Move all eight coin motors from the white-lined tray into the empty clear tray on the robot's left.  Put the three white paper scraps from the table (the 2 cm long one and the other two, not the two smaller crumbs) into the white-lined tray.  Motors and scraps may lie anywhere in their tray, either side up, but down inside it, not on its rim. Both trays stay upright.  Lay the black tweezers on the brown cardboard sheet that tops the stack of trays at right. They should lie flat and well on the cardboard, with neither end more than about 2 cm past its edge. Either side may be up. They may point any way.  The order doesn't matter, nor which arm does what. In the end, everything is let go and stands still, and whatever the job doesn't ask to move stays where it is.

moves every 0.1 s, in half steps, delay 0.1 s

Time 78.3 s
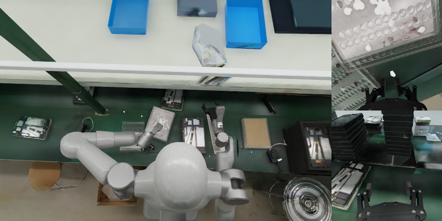C573 R573775347489529595599499512071e581765204 L475817283500600500584500445021e404716276

L509508495
L504504498
hold
L498502500
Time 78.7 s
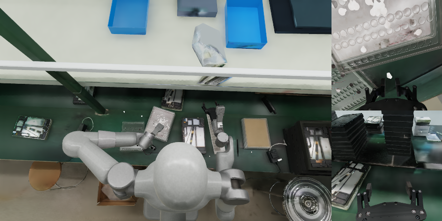C573 R573775347489529595599499512071e581765204 L476818283500600500584500446021e405717277

L498502500
L498504498
L498502498
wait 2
L498506498
L498512496
L497512492
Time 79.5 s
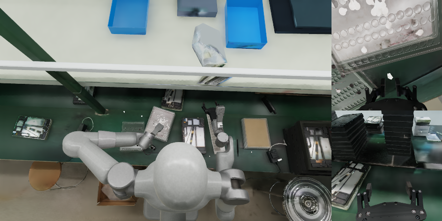C573 R573775347489529595599499512071e581765204 L476819283500600500584500446021e405717277

L499512494
L500514498
L502512498
L500510498
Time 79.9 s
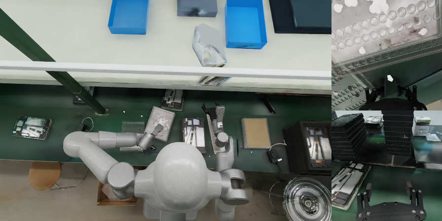C573 R573775347489529595599499512071e581765204 L476821283500600500584500446021e406718277

L500510498
L500510496
L502510496
L502510498
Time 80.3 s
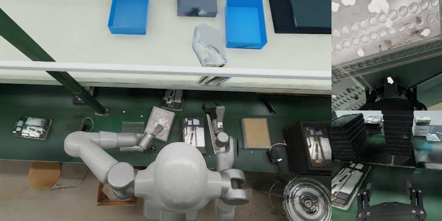C573 R573775347489529595599499512071e581765204 L476823283500600500584500446021e406719277

L500508498
L500506498
L500506498
L500508498
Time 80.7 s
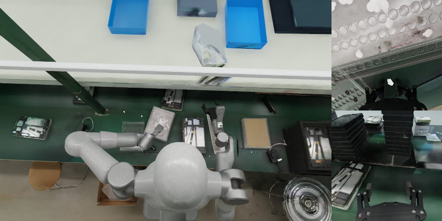C573 R573775347489529595599499512071e581765204 L476824283500600500584500446021e407720277

L500500500
hold
L500498500
hold
L500500500500500500494
L500502500500500500494
L500502500500500500489
L500502500500500500491
L500502498500500500493
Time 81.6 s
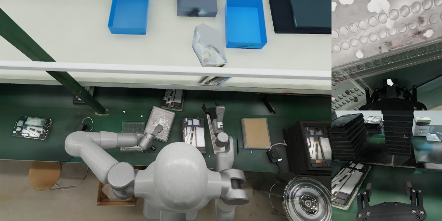C573 R573775347489529595599499512071e581765204 L476824283500600500584500446011e407720277

L500502498500500500495
L500502498500500500495
L500502498500500500495
L500500498500500500504
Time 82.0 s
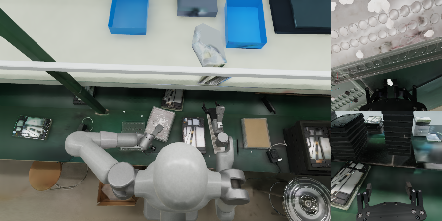C573 R573775347489529595599499512071e581765204 L475824283500600500584500446011e407720277

hold
L500490498
L500480498
L505460509500498500500
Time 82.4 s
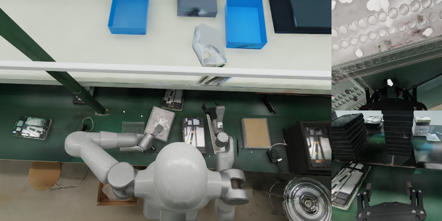C573 R573775347489529595599499512071e581765204 L475822282499600499585500447011e406718277

L509444521500496500500
L520432548
L528430567504498500500
L531450579506496497500
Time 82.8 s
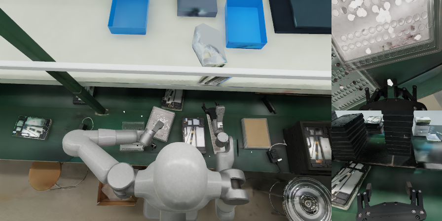C573 R573775347489529595599499512071e581765204 L479811289499600498586500449011e407715280

L529472577
L526482565
L525488561502498500500
L523494556
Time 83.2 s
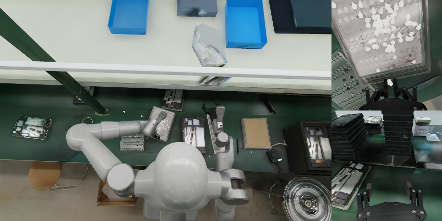C573 R573775347489529595599499512071e581765204 L484807302500600499587500451011e412712286

L520498548e530488529
L514498535500498500500e523486523
L504508520
L501518510
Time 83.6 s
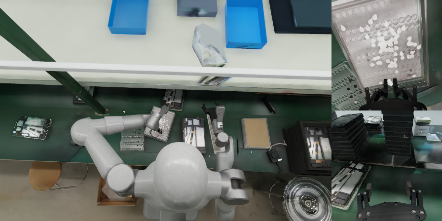C573 R573775347489529595599499512071e581765204 L487807309500600500588500452011e416711290

L500522502500498500500
L500518500
L500516500
L500512500
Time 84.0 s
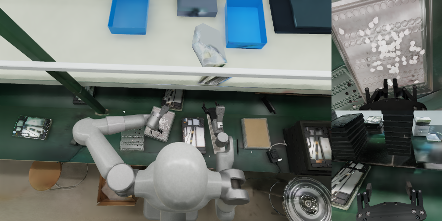C573 R573775347489529595599499512071e581765204 L487811309500600500588500452011e417713290

L500512500500498500500
L500512500500496500500
L500510500
L500504500500498502514
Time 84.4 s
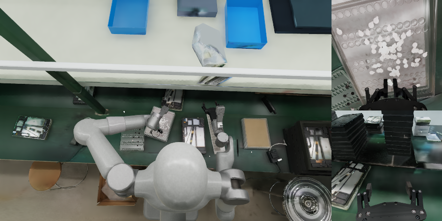C573 R573775347489529595599499512071e581765204 L487813309500600499589500454011e418714290

L500500500500500500511
L500500500500500500507
hold
hold
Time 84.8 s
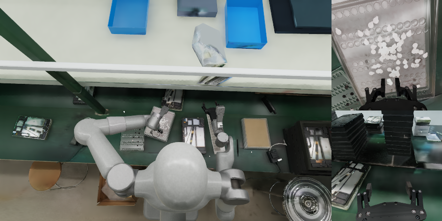C573 R573775347489529595599499512071e581765204 L487813309500600500589500454021e418714290

hold
hold
L498484502
L496468502
L476460519502498500500
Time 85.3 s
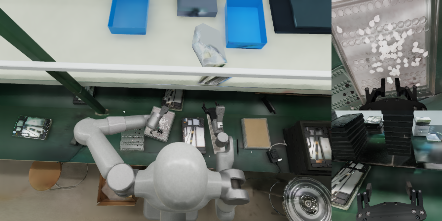C573 R573775347489529595599499512071e581765204 L487811309500600499589500455021e417712289

L456464533502496500500
L463476527
L459490529500496500500
L448498534500496498500
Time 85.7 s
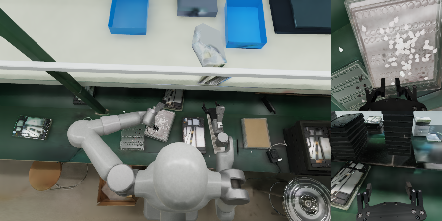C573 R573775347489529595599499512071e581765204 L479806314500600499590500456021e412709286

L437498544502494500500
L436502542
L436504542502496500500
L436506540500494500500
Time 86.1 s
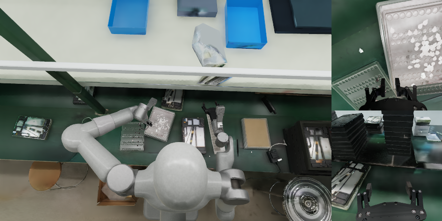C573 R573775347489529595599499512071e581765204 L466807322500600500591500459021e408708282

L438510538500494500500
L438514538
L438514536500494500500
L440514535498494500500
